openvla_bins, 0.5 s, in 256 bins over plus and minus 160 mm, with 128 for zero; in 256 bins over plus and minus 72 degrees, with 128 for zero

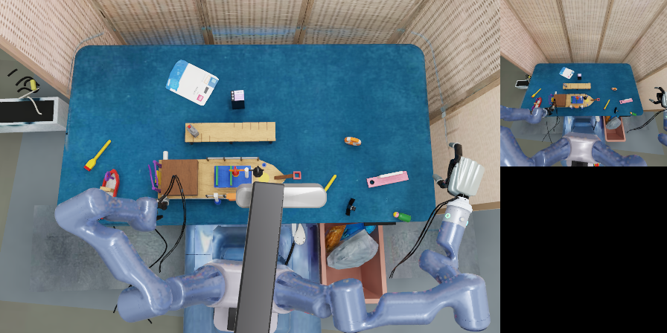R 571 -8 1141, -36 -37 86, 29 -92 -27, 91, tips -38 60 138, -35 168 131, -28 83 92, -42 84 79, -72 97 93. L -298 117 1326, 66 -40 64, -64 14 75, 19, tips 16 83 123, 13 126 124, 15 85 84, 29 85 71, 58 99 87. Camera 1422, 0 -17 -99

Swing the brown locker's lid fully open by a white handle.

128 128 128 128 128 128 255 128 128 128 128 128 128 128 128 128 128 128 128 128 128 128 147 122 94 128 108 132 50 128 128 128 128 128 128 128 128 128 128 128 128 128 128 128
